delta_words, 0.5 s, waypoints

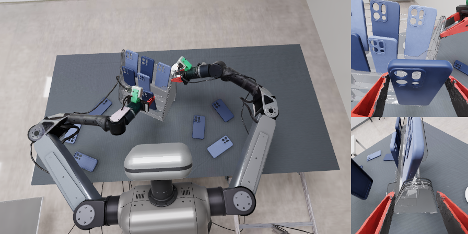R -9 852 506, -82 55 18, 39 31 87, 51. L -146 821 384, 39 49 78, 91 -11 -39, 71. Camera 1141, -1 95 32, 100 1 0

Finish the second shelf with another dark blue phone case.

R away 1 tipaway 0 close 13 L right 42 up 22 away 68 tipaway 9 cw 2 tipleft 3 close 13
